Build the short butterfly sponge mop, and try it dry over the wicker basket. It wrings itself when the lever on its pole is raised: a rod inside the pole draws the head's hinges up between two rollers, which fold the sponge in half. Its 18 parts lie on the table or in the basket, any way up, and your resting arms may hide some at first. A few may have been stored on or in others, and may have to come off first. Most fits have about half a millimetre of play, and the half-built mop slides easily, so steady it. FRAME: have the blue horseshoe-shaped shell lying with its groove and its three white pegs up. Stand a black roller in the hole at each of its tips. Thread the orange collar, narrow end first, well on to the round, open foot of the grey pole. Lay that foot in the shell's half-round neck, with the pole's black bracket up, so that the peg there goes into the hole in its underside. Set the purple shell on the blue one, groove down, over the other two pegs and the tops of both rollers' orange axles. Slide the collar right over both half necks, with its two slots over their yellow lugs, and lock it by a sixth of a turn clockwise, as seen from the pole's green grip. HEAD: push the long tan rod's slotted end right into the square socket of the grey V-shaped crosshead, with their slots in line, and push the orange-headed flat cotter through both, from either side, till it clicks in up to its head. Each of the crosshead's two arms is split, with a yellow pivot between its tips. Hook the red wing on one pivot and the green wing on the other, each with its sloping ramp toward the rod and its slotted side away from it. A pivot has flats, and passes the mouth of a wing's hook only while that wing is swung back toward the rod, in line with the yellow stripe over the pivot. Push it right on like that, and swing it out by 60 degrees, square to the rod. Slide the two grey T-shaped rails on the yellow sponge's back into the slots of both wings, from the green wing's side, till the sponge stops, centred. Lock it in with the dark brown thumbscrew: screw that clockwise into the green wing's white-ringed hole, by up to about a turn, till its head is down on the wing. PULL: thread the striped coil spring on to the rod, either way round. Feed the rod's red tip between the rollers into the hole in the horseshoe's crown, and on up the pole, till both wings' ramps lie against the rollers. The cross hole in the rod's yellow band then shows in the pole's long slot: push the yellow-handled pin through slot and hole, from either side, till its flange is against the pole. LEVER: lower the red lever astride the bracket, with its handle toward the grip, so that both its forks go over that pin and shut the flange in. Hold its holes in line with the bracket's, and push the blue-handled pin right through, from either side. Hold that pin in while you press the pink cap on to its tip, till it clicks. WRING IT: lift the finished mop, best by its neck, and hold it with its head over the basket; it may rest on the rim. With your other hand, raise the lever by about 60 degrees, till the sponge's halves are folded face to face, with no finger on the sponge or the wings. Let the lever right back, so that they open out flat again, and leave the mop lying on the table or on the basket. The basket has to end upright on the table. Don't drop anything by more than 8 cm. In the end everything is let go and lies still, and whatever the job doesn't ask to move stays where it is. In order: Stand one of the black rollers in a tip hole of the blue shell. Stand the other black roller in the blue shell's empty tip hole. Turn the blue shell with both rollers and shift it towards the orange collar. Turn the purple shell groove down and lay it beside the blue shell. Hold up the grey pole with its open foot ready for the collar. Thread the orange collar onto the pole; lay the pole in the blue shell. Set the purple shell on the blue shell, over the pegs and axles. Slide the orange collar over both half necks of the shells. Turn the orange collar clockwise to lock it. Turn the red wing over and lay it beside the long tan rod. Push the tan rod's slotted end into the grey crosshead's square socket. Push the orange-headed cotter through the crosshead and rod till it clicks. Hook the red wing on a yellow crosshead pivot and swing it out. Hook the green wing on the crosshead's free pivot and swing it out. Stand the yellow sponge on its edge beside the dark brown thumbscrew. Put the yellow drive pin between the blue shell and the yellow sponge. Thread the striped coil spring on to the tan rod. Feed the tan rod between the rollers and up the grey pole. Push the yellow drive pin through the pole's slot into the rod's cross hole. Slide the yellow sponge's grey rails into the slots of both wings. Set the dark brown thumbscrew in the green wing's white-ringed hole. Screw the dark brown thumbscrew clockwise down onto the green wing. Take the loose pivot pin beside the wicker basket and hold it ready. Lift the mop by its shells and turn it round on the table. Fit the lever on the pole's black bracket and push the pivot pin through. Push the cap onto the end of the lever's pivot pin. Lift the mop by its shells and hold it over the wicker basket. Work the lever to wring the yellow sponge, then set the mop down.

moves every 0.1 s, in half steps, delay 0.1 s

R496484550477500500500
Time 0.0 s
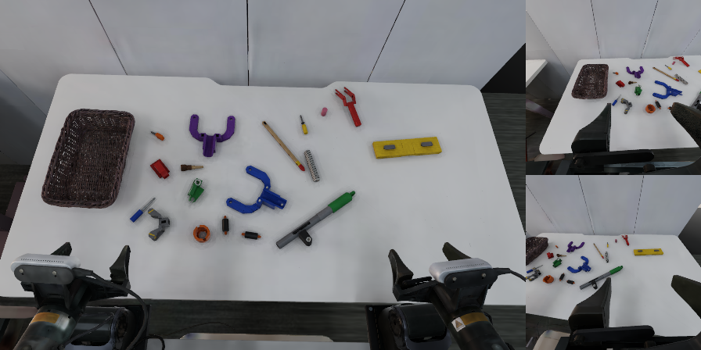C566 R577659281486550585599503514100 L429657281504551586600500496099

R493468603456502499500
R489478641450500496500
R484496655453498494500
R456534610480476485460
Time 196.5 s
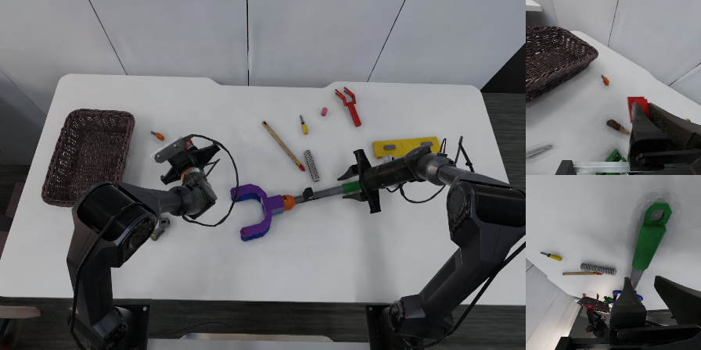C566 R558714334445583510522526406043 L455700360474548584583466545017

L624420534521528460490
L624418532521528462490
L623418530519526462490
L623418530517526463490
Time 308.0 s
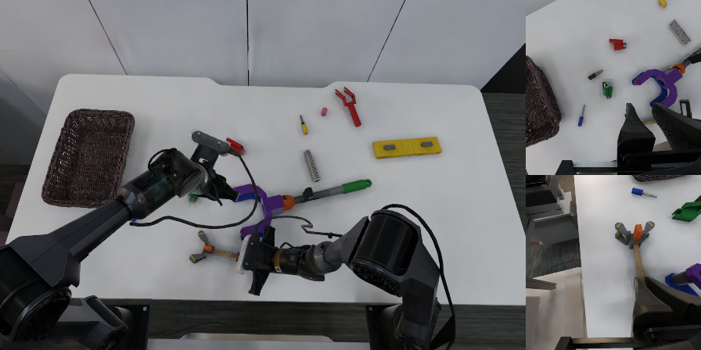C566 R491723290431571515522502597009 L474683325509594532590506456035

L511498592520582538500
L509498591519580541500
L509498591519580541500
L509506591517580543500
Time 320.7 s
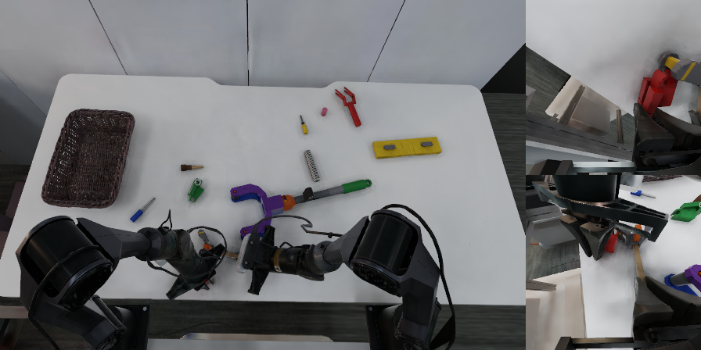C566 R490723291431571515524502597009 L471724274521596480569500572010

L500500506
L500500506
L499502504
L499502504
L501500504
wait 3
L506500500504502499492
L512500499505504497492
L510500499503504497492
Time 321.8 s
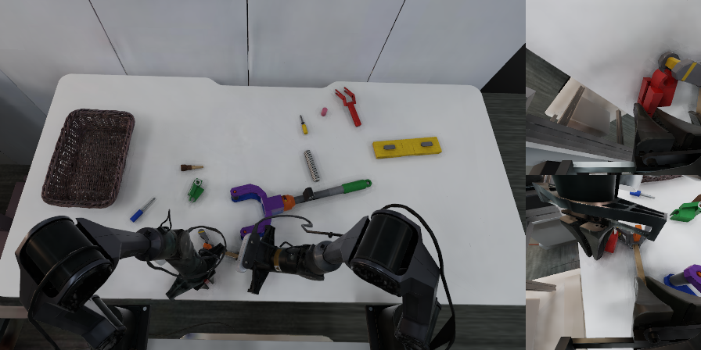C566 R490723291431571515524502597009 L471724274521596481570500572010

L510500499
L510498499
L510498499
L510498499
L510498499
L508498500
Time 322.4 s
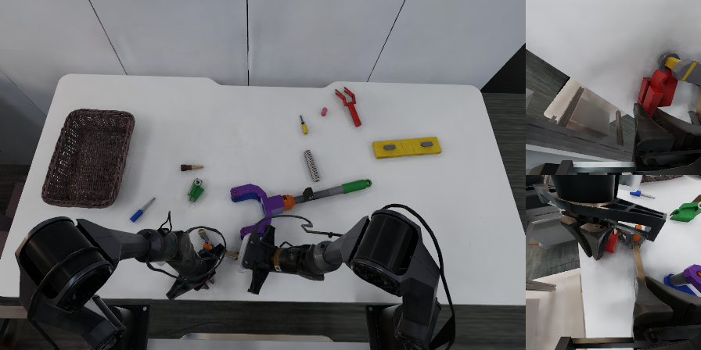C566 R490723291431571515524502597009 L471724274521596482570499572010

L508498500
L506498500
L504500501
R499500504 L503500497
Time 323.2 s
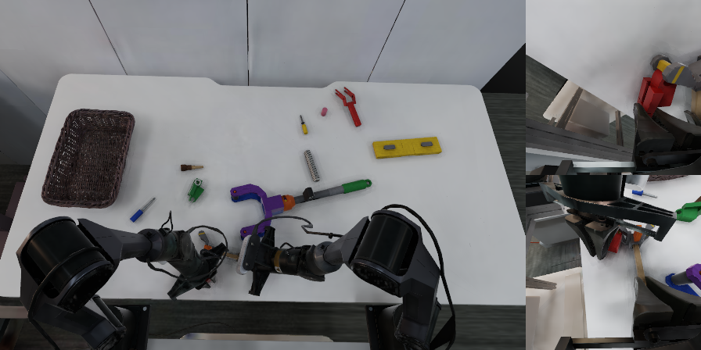C566 R491723290431571514522502597009 L472724275522596482570497571010

L499500496
L499500496
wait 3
L502502491
L505502486500498502492
L505502486
L501502489
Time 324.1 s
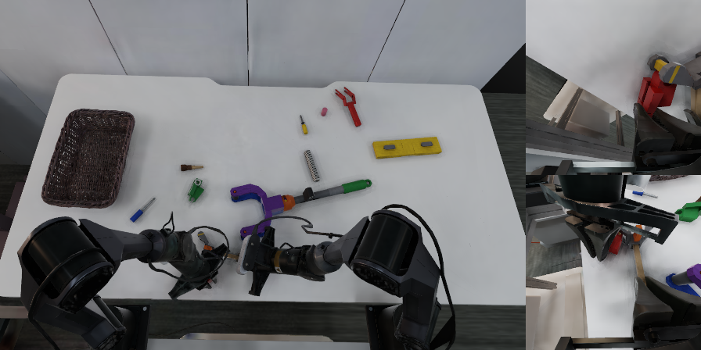C566 R491723290431571514522502598009 L473724275521596483571497570010

R501500504 L498502492
R501500504 L496502493
L496502493
L496502493
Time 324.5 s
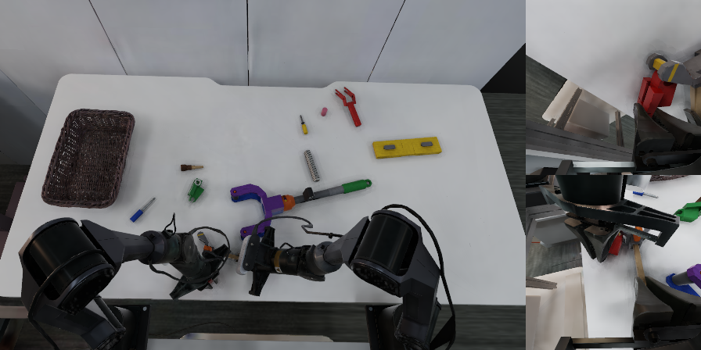C566 R491723290431571514522502598009 L473724275521596483571496570010

L496502493
L496500493
L496500493
L496500493
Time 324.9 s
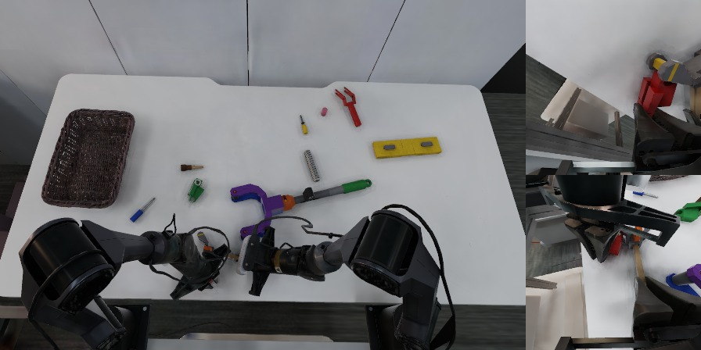C566 R491723290431571514522502598009 L473724275522596484570496571010

L496500493
L497500495
L499500496
L499500496
L499500496
hold
L500500492496498501492
L503498487494494501492
L506498484492494502492
L501498487494494501492
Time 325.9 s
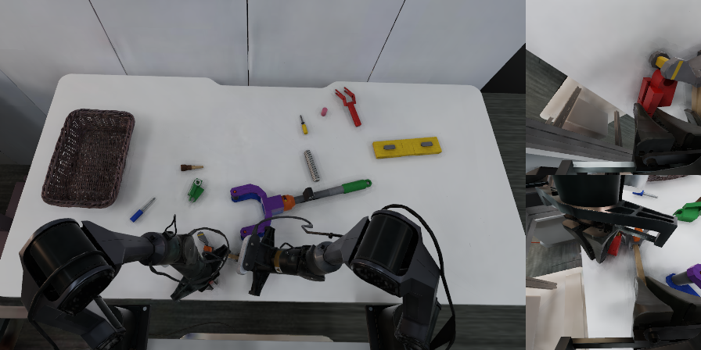C566 R491723290431571514522502598009 L473724274521596483569497573010

L497500495
hold
hold
hold
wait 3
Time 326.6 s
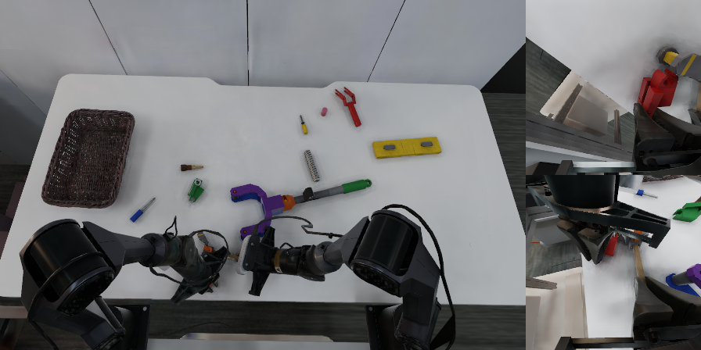C566 R491723290431571514522502598009 L473724273521596482567499574010

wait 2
L499500502
L497500505
L495498505
L497496505
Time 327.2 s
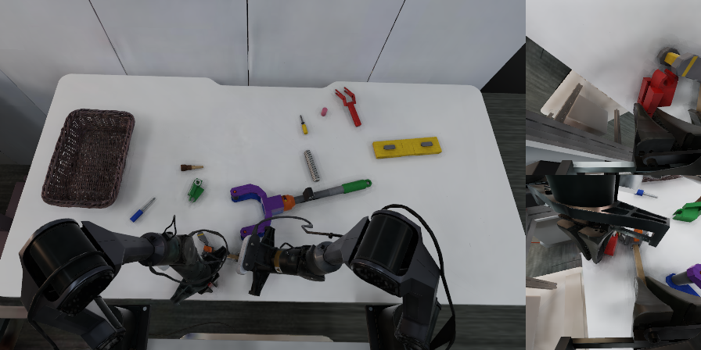C566 R491723290431571514522502598009 L473724273521596481567500574010

L500498506
L502498508
L502502508
L502504508
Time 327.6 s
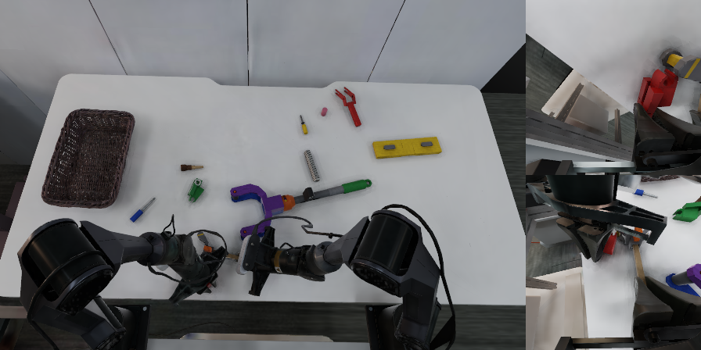C566 R491723290431571514522502598009 L472724272521596480567501574010

L500502506
L497502505
L498500507
L500498506
L502498510
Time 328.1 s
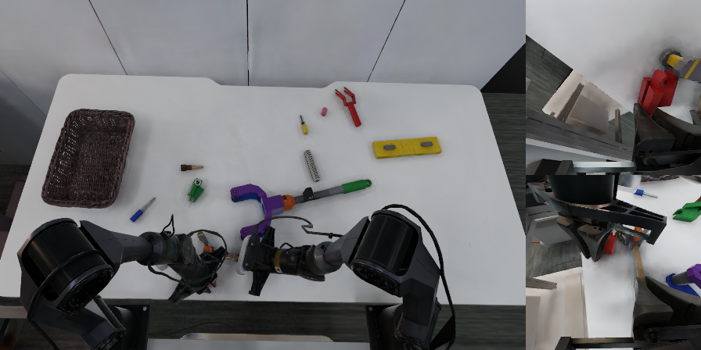C566 R491723290431571514522502598009 L472724272521596480567501574010

L503498512
L501502510
L501504510
L500502508
L500502506
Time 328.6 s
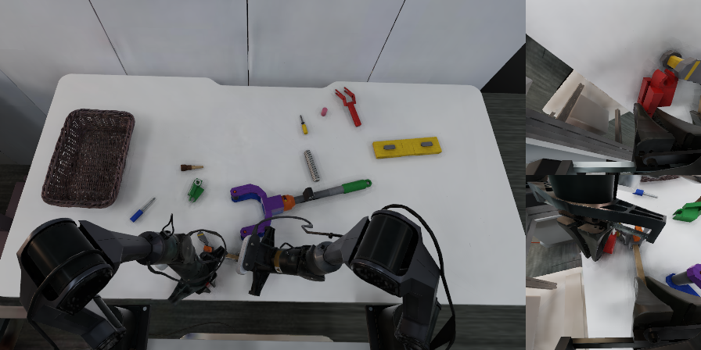C566 R491723290431571514522502598009 L472724272521596480567501574010

L496502509
L495502512
L494502516
L494500518
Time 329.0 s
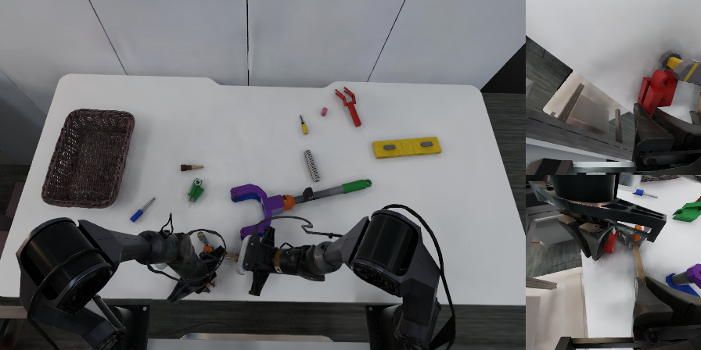C566 R491723290431571514522502598009 L471724273521596480567501574010

L496502516
L497502511
L499502511
L499502511
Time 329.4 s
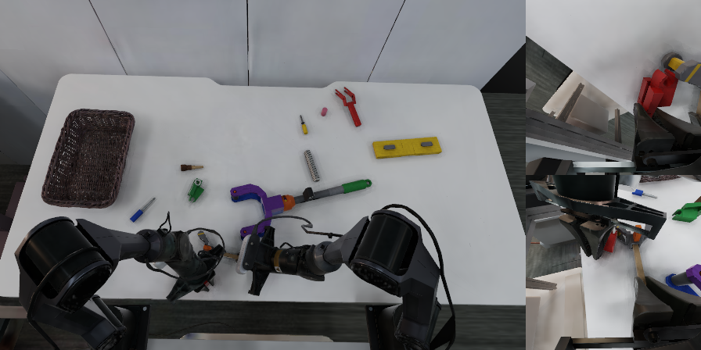C566 R490723290431571514522502597009 L471724273521596480567501575010

L499502511
L499502511
L499502511
L500500508
L500500508
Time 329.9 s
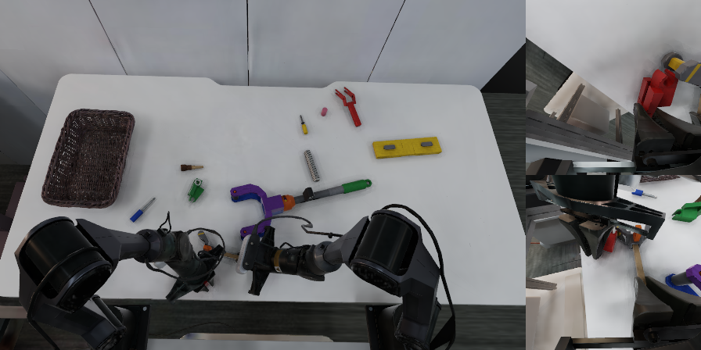C566 R490723290431571514522502597009 L471724273521596479568501574010

L500500508
L502500508
L501500506
L501500506
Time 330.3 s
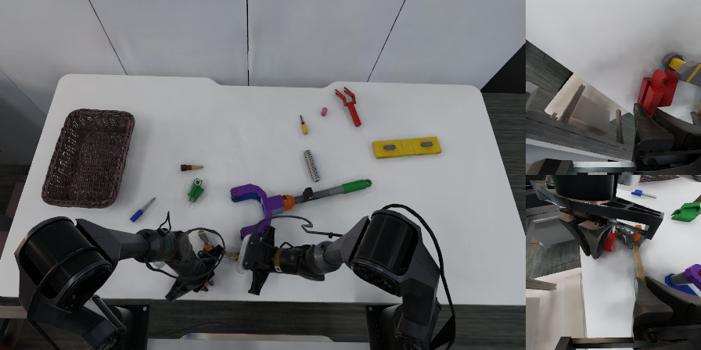C566 R491723291431571515523502597009 L470724273521596479568501573010

L503500505
L501500506
L501500506
L501500506
L501500504
hold
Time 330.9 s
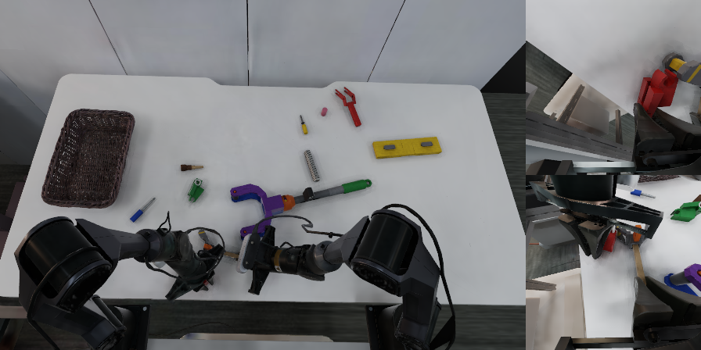C566 R491723291431571515523502597009 L470724274521596480567501574010

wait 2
L508500500502504500492
L513500501501508498492
L517500502503510497492
L515500502503510497492
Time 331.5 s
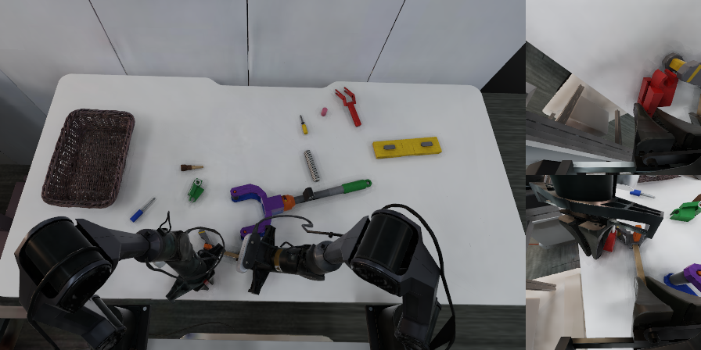C566 R491723291431571515524502597009 L471724274521596481567500574010

L511500501501508498492
L508500498501508498492
L508500498501506498492
L508500498500506498492
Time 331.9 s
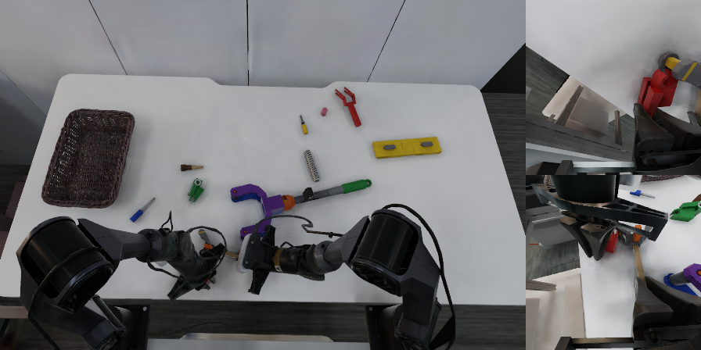C566 R491723291431571515524502597009 L471724275521596481568499573010

L506500499
L506500499
L505500497
L503500497
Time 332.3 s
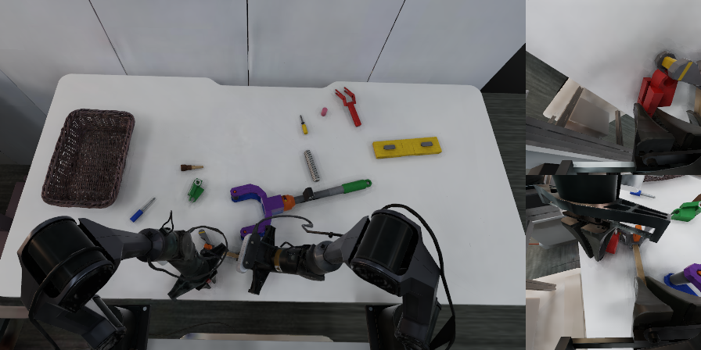C566 R491723290431571514522502597009 L472724275521596482570498571010

L500500494
R500500506 L498500492
R501500506 L499500494
R501500506 L499502494
R500500506 L499500494
R501500506 L499500494
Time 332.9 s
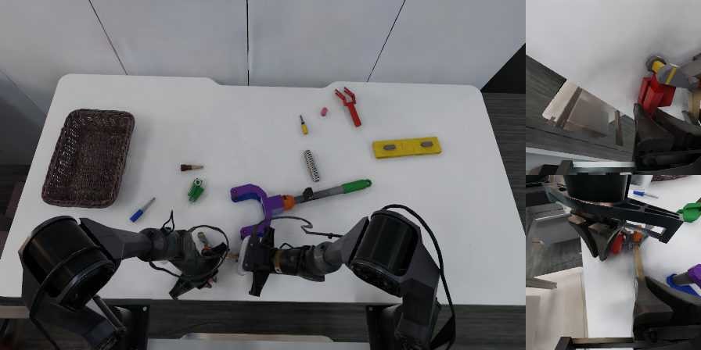C566 R490723290431571514521502598009 L473724275522596482570497572010

R501500504 L499502496
L497502497
L500502492
L505502486499498502492
L506502482
L504502483499496502492
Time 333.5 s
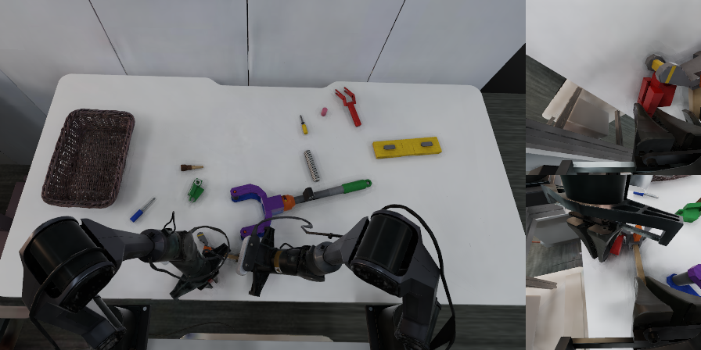C566 R490723290431571514521502598009 L473724275522596483570497571010

L498502486497494503492
L493504489497494503492
L490504492497494503492
L490502492
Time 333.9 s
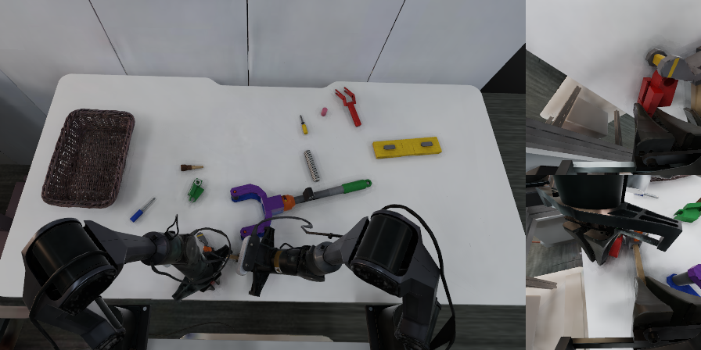C566 R490723290431571514521502598009 L474724274522596483569497572010

L490502492
L490502492
L490504492
L490502492
L492502494
L492502494
L492502494
L494502493
L494502493
L494502493
L492502494
L495502495
L494502493
L494502493
L494502493
L491502490497498503492
L488502485495494503492
L488502486495494503492
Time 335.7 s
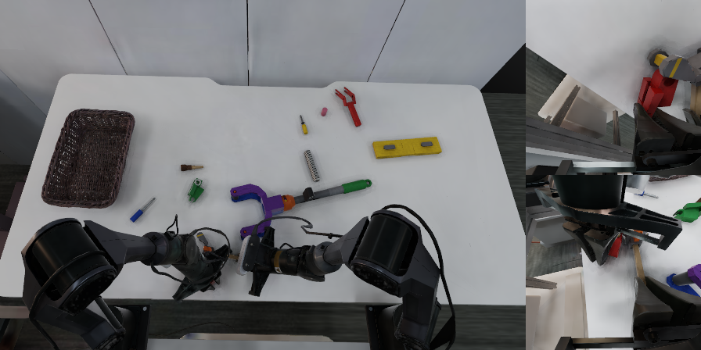C566 R490723290431571514522502598009 L474724274522596483568497574010

L491502488495496503492
L493502489
L493502489
L493502489
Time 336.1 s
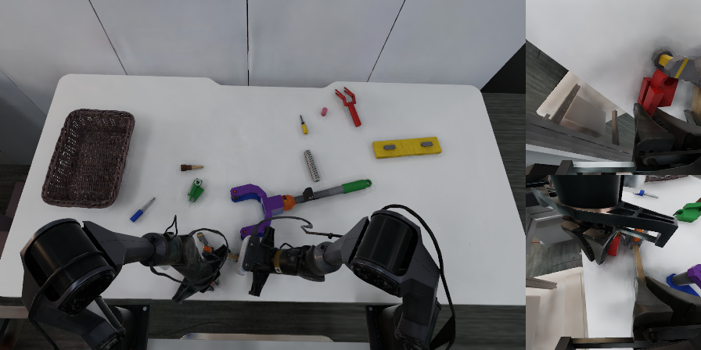C566 R490723290431571514522502598009 L474724274522596483566498575010

L493502489
L493502489
L494502491
L493502489
L493502489
L494502491
L494502491
L493502489
L493502489
L494502491
L494502491
L494502491
L491502490
L489502490
L489502490
L489500488
L492500492
L495500495
L495504495
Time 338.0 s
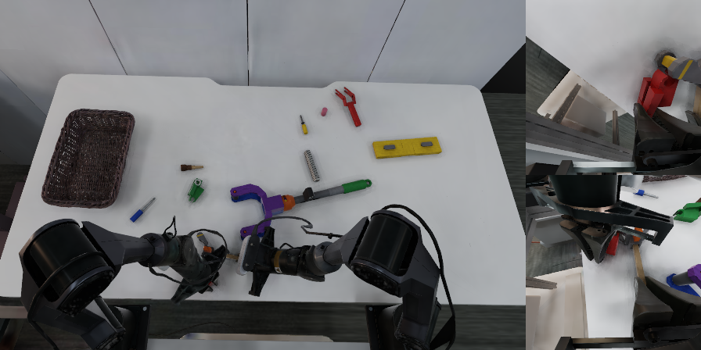C566 R490723290431571514522502598009 L473724273521596483565499576010

L495506495
L494504493
L492504494
L492502494
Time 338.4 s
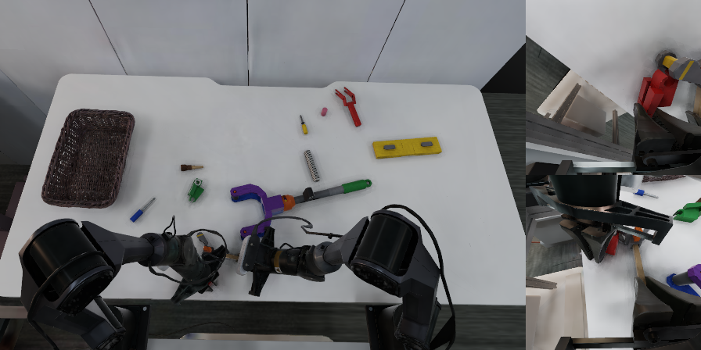C566 R490723290431571514522502598009 L473724273522596483565499576010

L493500496
L493500498
L496500499
L496504499
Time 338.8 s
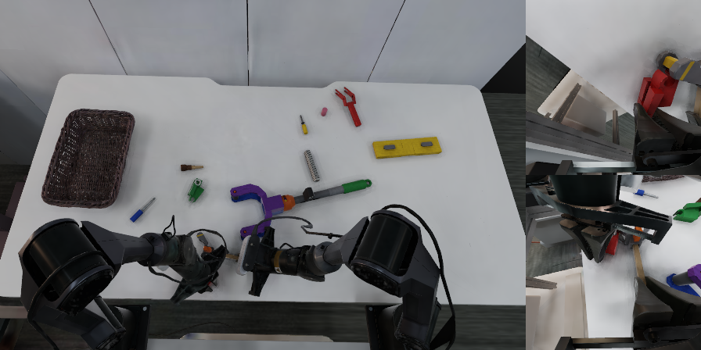C566 R490723290431571514522502598009 L473724273521596482565499576010

L496506499
L493504498
L491504496
L489504499
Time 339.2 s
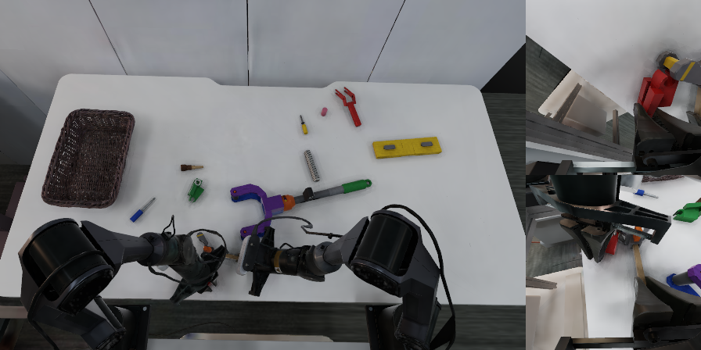C566 R490723290431571514522502598009 L473724273522596482566499576010

L488502503
L486502503
L485500506
L487500505
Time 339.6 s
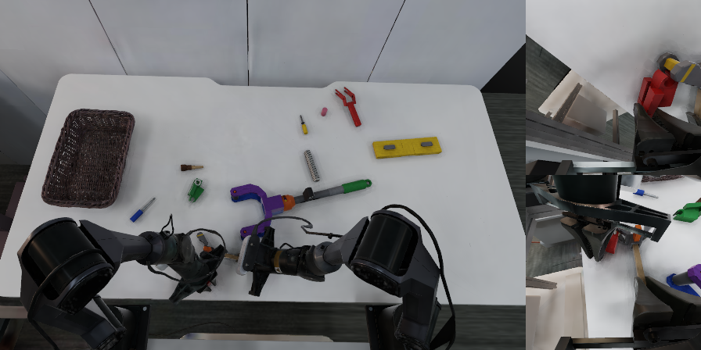C566 R490723290431571514522502598009 L472724273522596481565500576010

L491500504
L495500503
L495500503
L495500503
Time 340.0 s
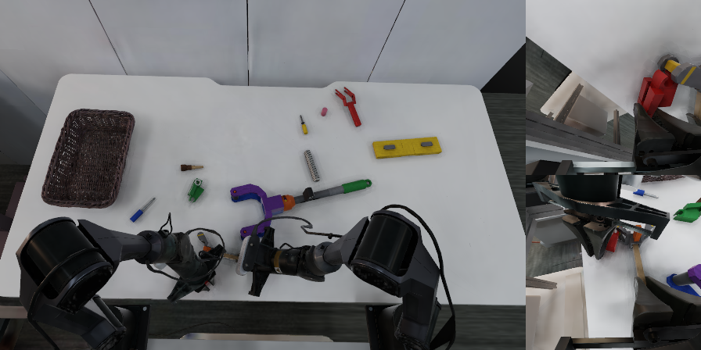C566 R490723290431571514522502598009 L471724273521596481566500575010

L495500503
L497500503
L497500503
hold
hold
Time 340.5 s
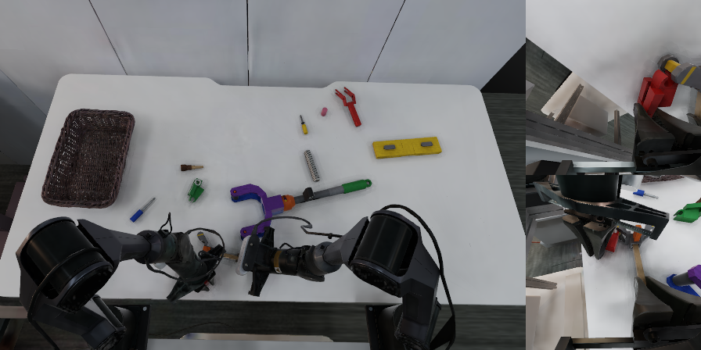C566 R490723290431571514522502598009 L471724273521596481566501575010

L501500498502504500492
L504498493502508500492
L504498493502508500492
L505498495502506500492
L505498497
L505498497
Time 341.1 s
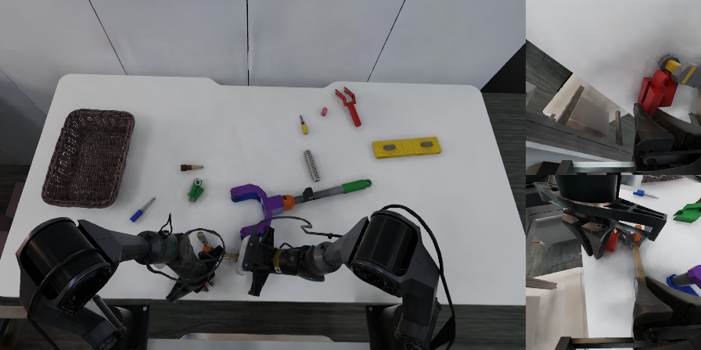C566 R490723290431571514522502598009 L470724273520596481567500574010

L505498497
L505498497
L505498497
L506498499
L504498499
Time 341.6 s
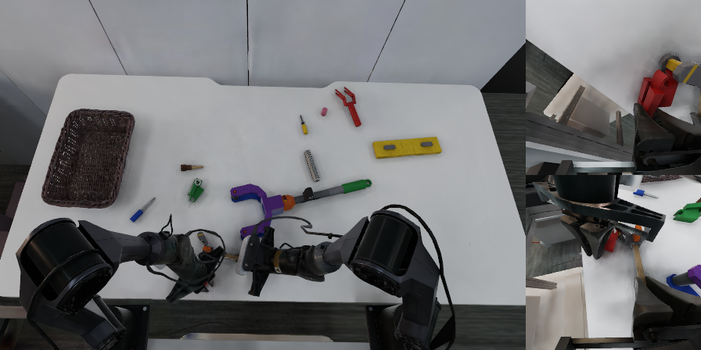C566 R490723290431571514522502598009 L471724273520596481568500573010

L502498501
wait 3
L508496498499502496492
L514496497
L515496496499500494492
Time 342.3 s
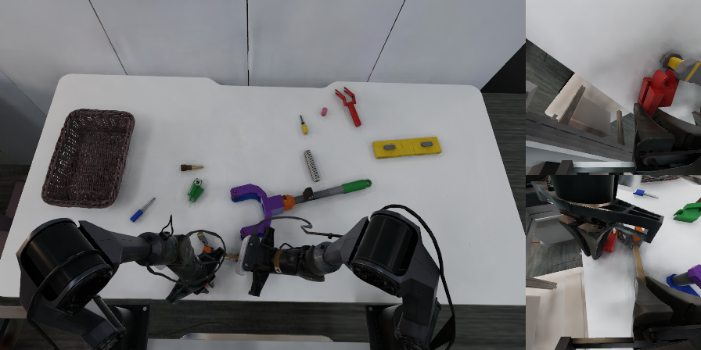C566 R490723290431571514522502598009 L471724272520596480570501572010

L513496501
L507496511
L505498511
L505498511
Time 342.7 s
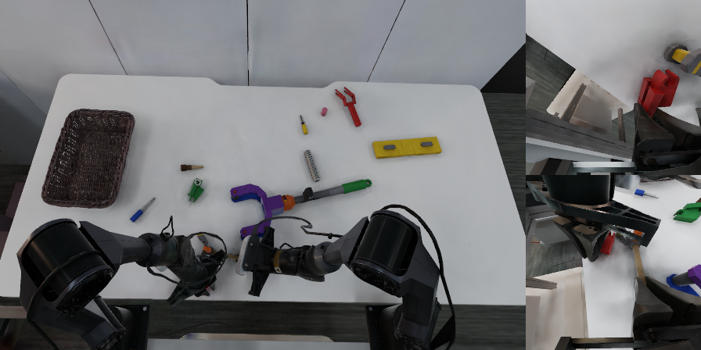C566 R490723290431571514522502598009 L472724270521595478570501572010

L505498511
L505498511
L505498511
L505498511
L505498511
L504498509
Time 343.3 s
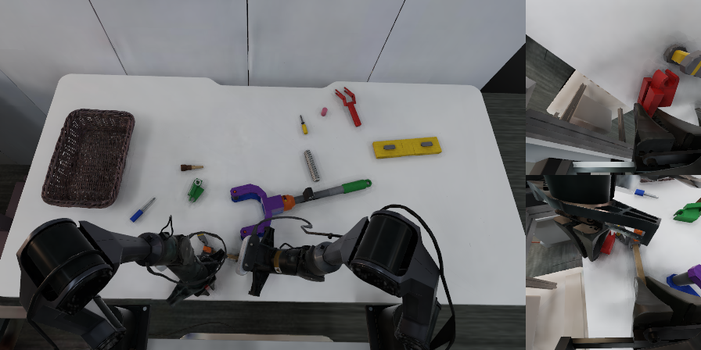C566 R490723290431571514522502598009 L471724271521595478570501572010

L506498507
L506498507
L506498507
L503498505
hold
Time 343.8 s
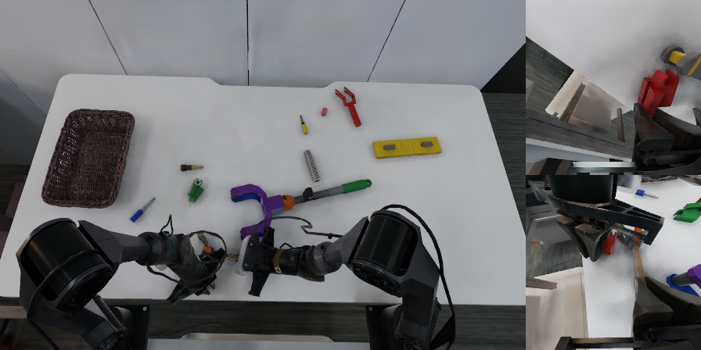C566 R490723290431571514522502598009 L472724271522595479569500572010

hold
hold
L503500505
L504500509503500497492
L502500508
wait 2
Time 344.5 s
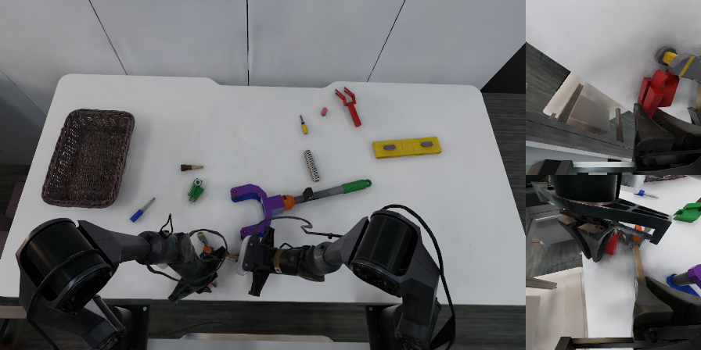C566 R490723290431571514522502598009 L473724273523595480569498572010

hold
hold
hold
hold
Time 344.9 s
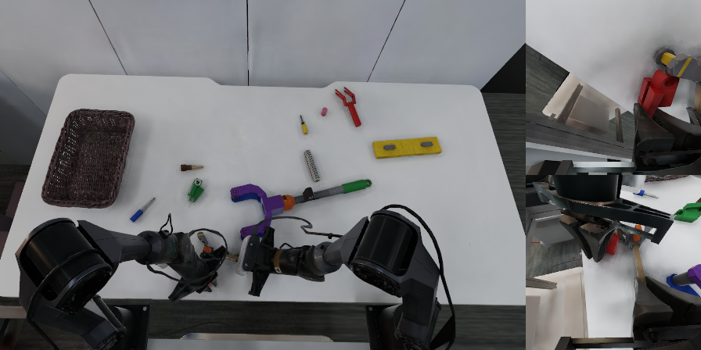C566 R490723290431571514522502598009 L473724273523595481569498572010

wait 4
L497500497
L495500497
L496498499
L496498499
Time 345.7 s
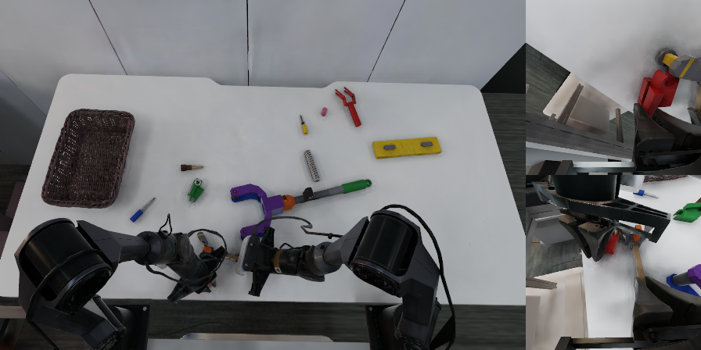C566 R490723290431571514522502598009 L472724273523595481569498572010

L499498502
L500500502
L500502502
L500504502
L498504500
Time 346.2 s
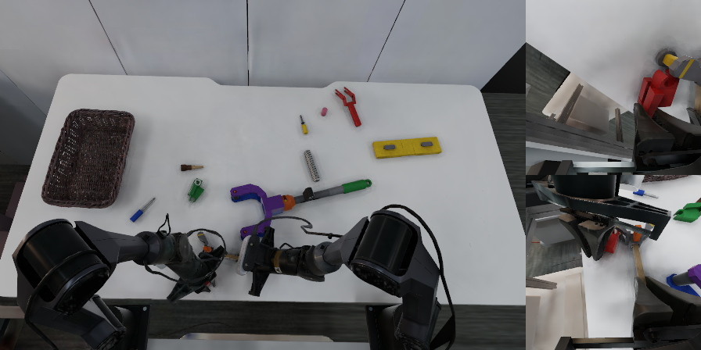C566 R490723290431571514522502598009 L472723273523595481569498572010

L496504499
L496502499
L496498499
L499500502
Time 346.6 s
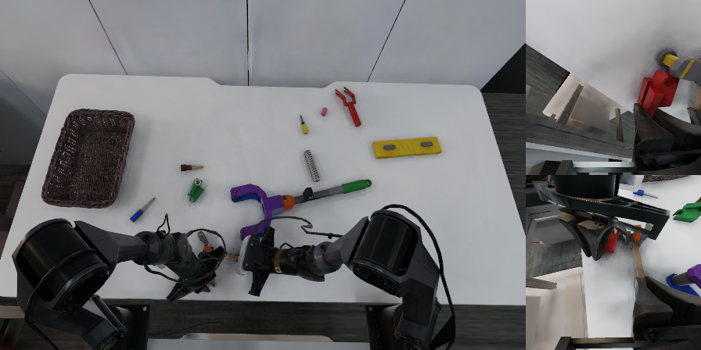C566 R490723290431571514522502598009 L472724273524595481569497572010

L501500504
L501502504
L499504504
L499504502
L496504501
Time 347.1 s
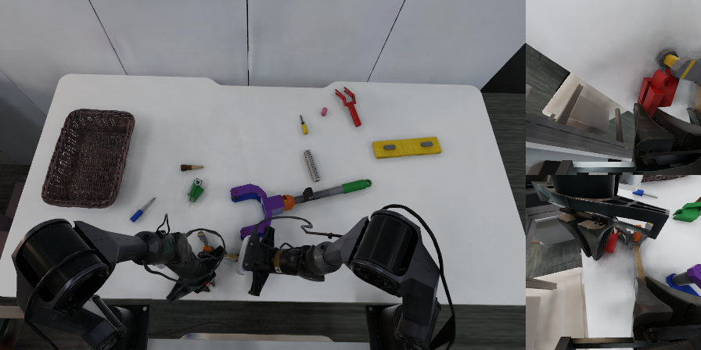C566 R490723290431571514522502597009 L472723273524595481569497572010

L495504503
L493504506
L492504508
L492506508
